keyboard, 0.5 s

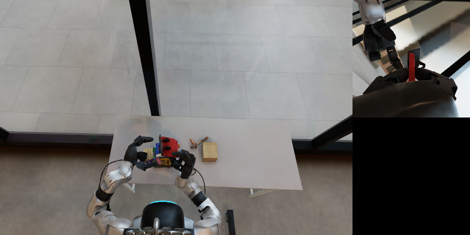R -4 841 257, -80 -43 42, 55 -81 23, 9, tips -19 82 125, -19 96 121, -51 43 53. L -82 831 272, 98 -10 20, -19 7 98, 92, tips 23 22 126, 24 125 126, 47 33 51. Camera 1110, 1 89 45, 100 -2 0

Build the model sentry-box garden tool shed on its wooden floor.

R> a13 f5 s5 i3 x9 L> z6
